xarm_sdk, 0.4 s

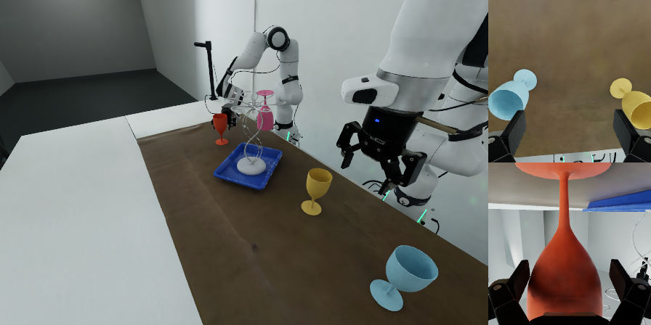R 482 -419 94, 65 74 -17, -75 66 0, 87. L 552 423 336, -2 -3 -100, -9 -100 3, 88. Camera 936 569 616, -43 -69 -58, -85 53 -1
right.set_servo_cartesian([482.2, -418.9, 93.5, 179.7, 80.2, -131.6])
right.set_gripper_position(842)
left.set_servo_cartesian([551.8, 422.6, 336.3, 178.3, 1.1, -5.1])
left.set_gripper_position(849)

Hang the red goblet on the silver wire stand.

right.set_servo_cartesian([488.7, -417.6, 121.9, 180.4, 84.9, -130.5])
right.set_gripper_position(850)
left.set_gripper_position(850)
